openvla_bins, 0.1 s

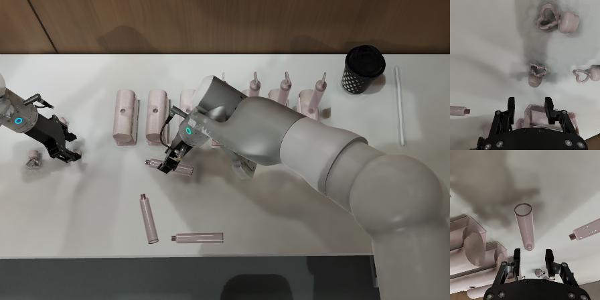R -119 18 886, -46 37 81, -30 79 -53, 34. L -324 -8 890, 29 35 89, -33 -83 44, 42. Camera 872, 2 -42 -91

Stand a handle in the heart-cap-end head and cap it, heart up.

128 127 129 130 130 125 123 126 128 129 129 128 132 157
